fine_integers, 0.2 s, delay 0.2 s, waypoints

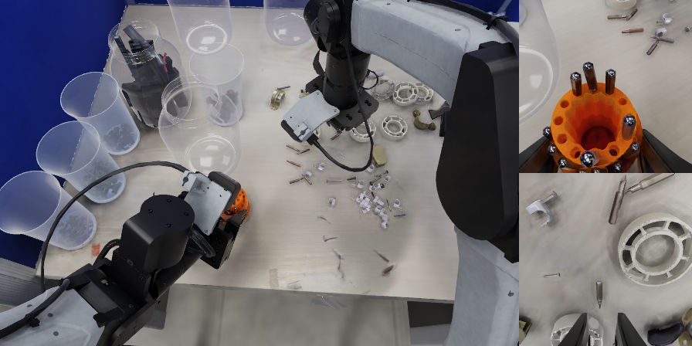R 407 -104 45, 4 -8 -100, 78 63 -2, 18. L 244 77 42, 71 -40 -57, -49 -87 0, 53. Camera 51 4 564, 44 4 -90, 5 -100 -2
40664,-10390,4530,13155,27684,-832,1839,24420,7707,4232,25088,-6658,13118,5322

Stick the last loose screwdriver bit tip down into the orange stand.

39745,-11061,2551,13141,27719,-976,1836,24443,7689,4268,25236,-6712,13095,4248
